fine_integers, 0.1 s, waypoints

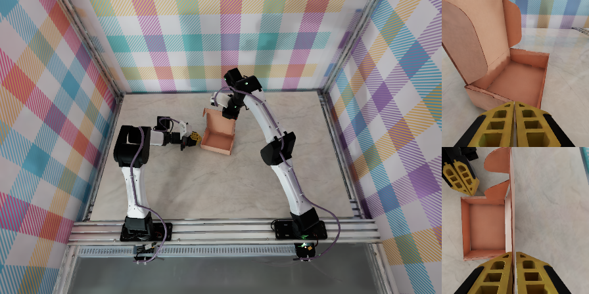R 469 -23 166, 20 34 -92, 95 -28 11, 1. L 417 108 47, 9 -97 -24, -100 -10 2, 0. Camera -162 0 963, 50 0 -86, -1 -100 -1
46915,-2259,16574,-23356,-17897,-5622,84,41687,10781,4699,14732,-13187,11305,0

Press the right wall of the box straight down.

46477,-1575,16059,-23011,-17847,-5194,0,41684,10776,4700,14664,-13283,11460,0
